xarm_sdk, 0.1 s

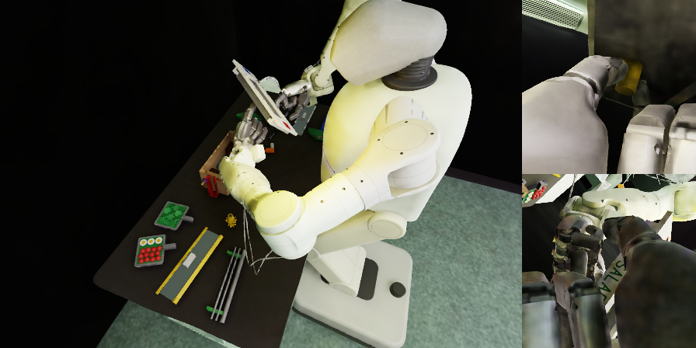R 331 -79 260, -6 88 -47, -99 -12 -12, 28, tips -32 -78 199, -28 -110 199, -15 -76 100, 4 -80 92, 22 -87 79. L 418 6 344, -23 -51 83, 19 -86 -48, 13, tips -30 93 190, -30 115 191, -12 79 98, 5 80 91, 24 86 80. Camera 148 690 863, 22 -61 -76, -94 -34 0
right.set_servo_cartesian([331.4, -78.8, 259.8, -166.0, 61.2, -70.5])
right.set_gripper_position(250)
right.move_thumb(-31.7, -78.2, 199.3)
right.move_index(-27.9, -110.4, 198.5)
right.move_middle(-15.5, -75.8, 99.7)
right.move_ring(3.7, -80.2, 92.2)
right.move_little(22.1, -87.1, 79.2)
left.set_servo_cartesian([417.9, 5.5, 343.6, -30.1, 17.0, -177.1])
left.set_gripper_position(117)
left.move_thumb(-29.7, 93.4, 190.3)
left.move_index(-30.4, 115.1, 191.2)
left.move_middle(-12.2, 79.2, 97.7)
left.move_ring(5.3, 80.2, 91.2)
left.move_little(24.5, 85.7, 80.5)

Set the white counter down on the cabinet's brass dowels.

right.set_servo_cartesian([332.3, -84.7, 273.8, -152.5, 56.3, -55.4])
right.set_gripper_position(274)
right.move_thumb(-31.6, -78.3, 199.2)
right.move_little(22.0, -87.3, 79.1)
left.set_servo_cartesian([417.9, 5.5, 343.4, -30.1, 17.0, -177.1])
left.set_gripper_position(5)
left.move_thumb(-29.8, 93.3, 190.4)
left.move_index(-30.2, 114.5, 190.9)
left.move_middle(-12.3, 79.3, 97.6)
left.move_ring(5.3, 80.3, 91.1)
